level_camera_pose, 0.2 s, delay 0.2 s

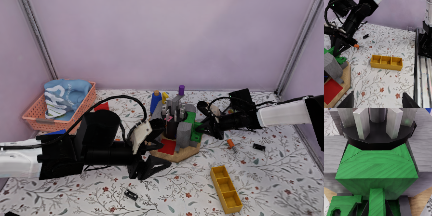R 137 592 571, -83 50 25, 28 0 96, 14. L -1 454 343, 88 40 26, 29 -2 -96, 62. Camera 679, 0 65 76, 100 0 0
R534648393417550525528500596014 L500614336588540526529498404062

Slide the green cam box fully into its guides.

R532648393417551525529500596000
